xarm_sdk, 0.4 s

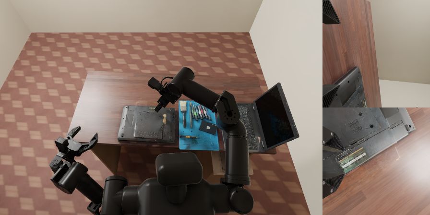R 538 63 77, 19 27 -94, 81 -58 0, 41. L 378 438 122, 90 -36 -25, -38 -93 -1, 103. Camera -91 44 1098, 52 0 -85, -1 -100 -1
right.set_servo_cartesian([538.1, 62.5, 77.0, -179.8, -19.5, 54.3])
right.set_gripper_position(337)
left.set_servo_cartesian([377.6, 438.3, 121.6, -177.5, -75.4, -24.5])
left.set_gripper_position(850)

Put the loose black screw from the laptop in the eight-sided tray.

right.set_servo_cartesian([527.6, 49.3, 81.6, -179.8, -16.4, 71.6])
right.set_gripper_position(217)
